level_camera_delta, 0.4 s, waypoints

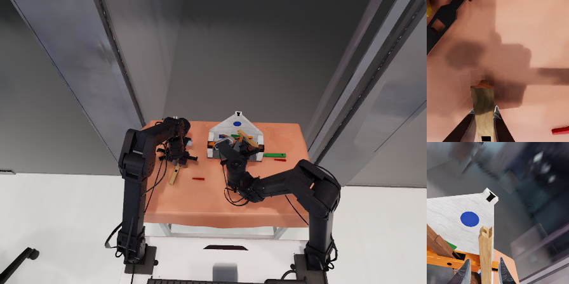R 108 805 554, 17 10 98, 74 -67 -6, 23. L -150 975 543, -3 99 -11, 96 0 -28, 16. Camera 991, 0 82 57, 100 0 0

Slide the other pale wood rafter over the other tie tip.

R500498501494497497537 L501489500499499500484
